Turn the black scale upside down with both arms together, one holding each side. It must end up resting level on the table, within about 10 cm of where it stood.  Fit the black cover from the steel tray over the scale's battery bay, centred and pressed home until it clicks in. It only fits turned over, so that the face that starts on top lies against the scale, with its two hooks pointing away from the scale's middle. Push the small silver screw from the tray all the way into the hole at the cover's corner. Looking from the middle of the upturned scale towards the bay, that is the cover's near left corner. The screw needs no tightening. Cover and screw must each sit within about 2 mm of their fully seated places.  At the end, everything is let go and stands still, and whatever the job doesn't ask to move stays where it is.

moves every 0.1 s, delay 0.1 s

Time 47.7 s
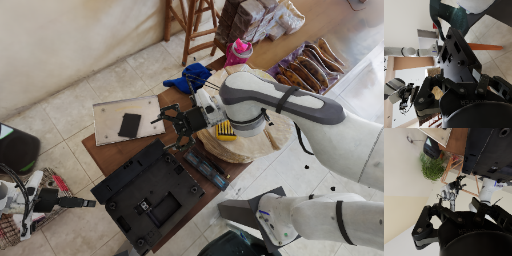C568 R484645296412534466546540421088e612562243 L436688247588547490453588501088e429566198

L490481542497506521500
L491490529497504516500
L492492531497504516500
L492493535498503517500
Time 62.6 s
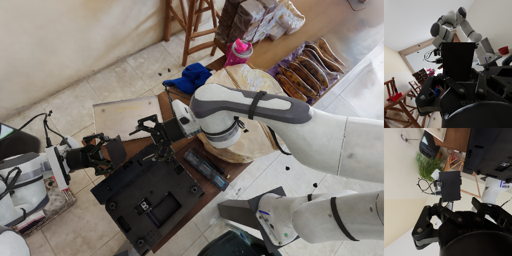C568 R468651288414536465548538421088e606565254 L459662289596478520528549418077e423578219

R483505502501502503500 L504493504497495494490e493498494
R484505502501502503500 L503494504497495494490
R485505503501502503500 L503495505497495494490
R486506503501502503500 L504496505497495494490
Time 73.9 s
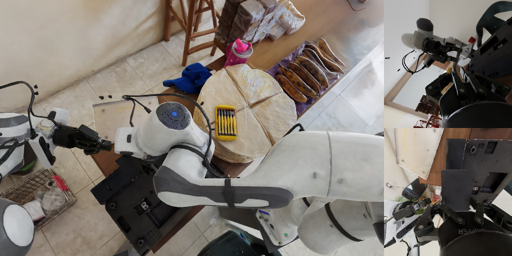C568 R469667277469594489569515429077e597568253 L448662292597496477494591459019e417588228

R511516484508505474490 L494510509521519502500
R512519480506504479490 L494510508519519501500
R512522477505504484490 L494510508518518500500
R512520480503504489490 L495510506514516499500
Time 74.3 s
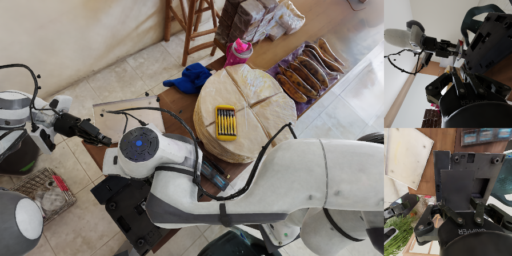C568 R475671269492600498570504429077e593569252 L447662295592508462484597482019e418591232

R516519479503504493490 L495511506512514499500
R520518477502504496490 L495511505512514499500
R526519473502503498490 L495511505512514499500
R522514480503503499490 L495510503508512499500
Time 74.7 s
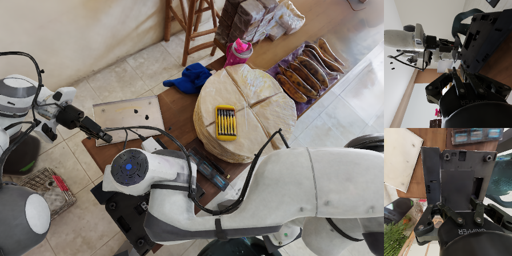C568 R479678261500600498570499428077e591570251 L447662297587517454480598499019e419593234

R524510477503503500490 L495510504508512499500
R527508474503504501490 L495511504510513499500
R528508471502504502490 L495511504511514499500
R524505477502504502490 L496510503508511498500
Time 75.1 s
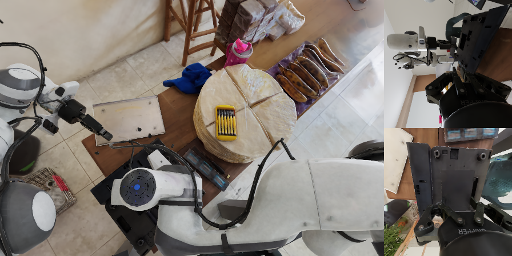C568 R485683253501600499570499429077e593569248 L447663299582525448478597512019e420595236

R523504479501504502490 L497511504507511498500
R520502481500504502490 L497512504507511498500
R518502481499505501490 L496513504508512499500
R517501483499505501490 L496512504507511499500
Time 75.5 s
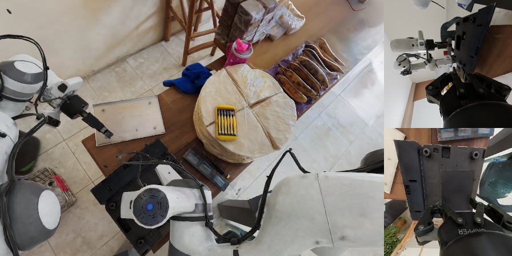C568 R491686247501600501571500429077e597567244 L447663301577531444479595524019e421596237

R513499486499505502490 L496511503505509499500
R511498488500505502490 L497512503505509499500
R510498489500505502490 L496513502505509498500
R509498489499505502490 L497514503505509498500
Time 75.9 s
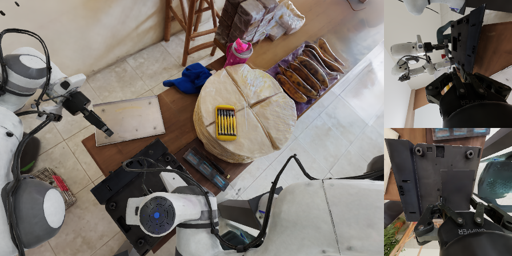C568 R494687243501600501570500429077e598566243 L447663302573536442480592532019e423597238

R509498489499504502490 L497514504505509499500
R508498490499504502490 L497514504505509499500
R508497490499504502490 L497514504505509499500
R506496492499505502490 L497513503503507499500
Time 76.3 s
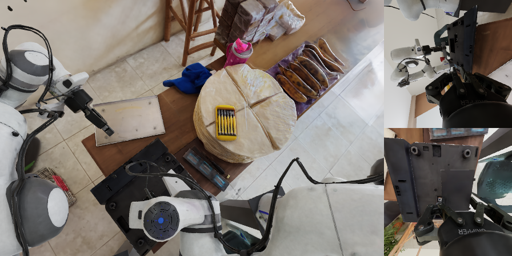C568 R496688241501600501571500429077e600565241 L447664303569540439482590539019e424597239

R505495494499505502490 L497513502501505499500
R503495496499505502490 L496513501500503499500
R503495496499504502490 L496513500500503498500
R502495496499504501490 L496513499499503498500
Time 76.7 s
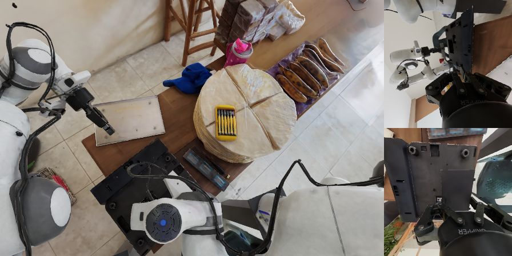C568 R497688240501600501570500429077e600565241 L448664304567543439482589542019e424598240

R502495496499504501490 L496512499499503498500
R502495497500504501490 L497511499
R502496498 L497506500
R502498499 L497501499
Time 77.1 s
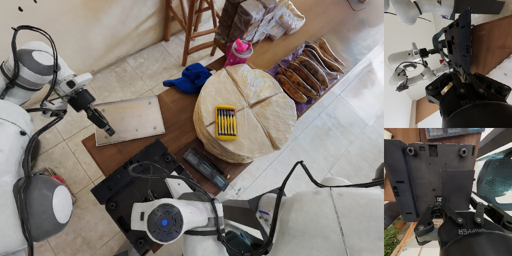C568 R497687239500600500568500427077e601565240 L447668304566542437484589543019e424600241

L497497499
L498495498
L500496498
R498501500 L501498499
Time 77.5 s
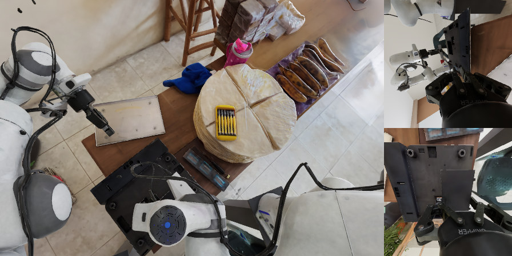C568 R498687239500600501567501426077e602564239 L446668304566541437485589542019e423602241

R498501500 L502499498
R498501500 L501499498
R498501500 L501499498
R498501500
R498501500
R498501500
R498501500
R498501500
R498501500
R498501500
R498501500
R498501500
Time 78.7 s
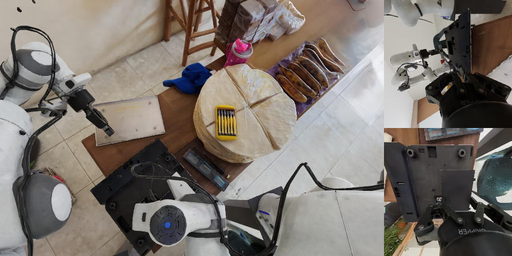C568 R498687239500600501567501426077e602564239 L446667303566541437485589542019e423601241

R498501500
hold
L500502501
L500502502
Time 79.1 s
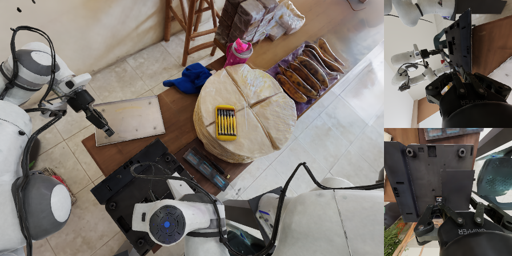C568 R497687239500600500567500426077e602564240 L447667303566540437485590542019e423601241

L500502502
L500502502
L500502502
L500501502
